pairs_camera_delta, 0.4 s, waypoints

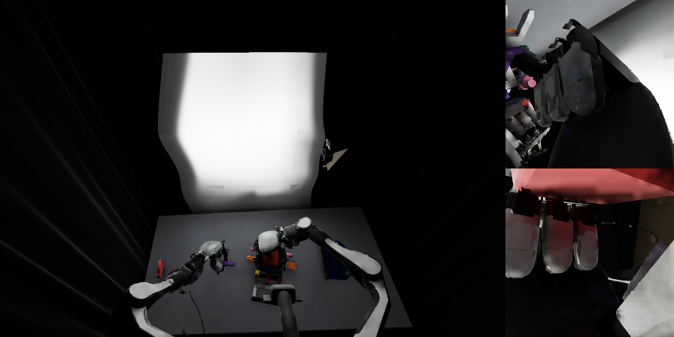R 74 416 1054, -8 100 4, 99 9 -15, 71, tips 26 124 77, 31 27 84, 25 75 10, 40 75 -2, 55 74 -17. L -124 442 1130, 89 41 19, 15 -66 73, 14, tips 35 -93 67, 34 -52 69, 16 -73 11, 31 -72 -3, 44 -72 -18. Camera 1193, -2 -71 -71

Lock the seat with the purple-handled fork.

R: position x=+0 y=+3 z=+3 rotation rx=+0.1 ry=+0.0 rz=+0.0 grip=-44 thumb thumb_x=+0 thumb_y=+0 thumb_z=+0 index index_x=+0 index_y=+0 index_z=+0 | L: position x=+0 y=+0 z=+0 grip=-14 thumb thumb_x=+0 thumb_y=-1 thumb_z=+0 index index_x=+0 index_y=+0 index_z=+0 ring ring_x=+0 ring_y=+0 ring_z=+0
